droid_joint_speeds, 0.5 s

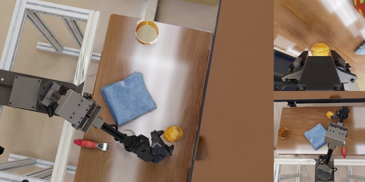R joints -22 29 8 35 48 92, 387 -83 45, 32 31 -90, -69 72 0, 47. Camera 291 -103 1170, -2 15 -99, 99 16 0

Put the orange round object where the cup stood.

[0.04, 0.07, 0.01, 0.06, -0.12, -0.05, 0.05]
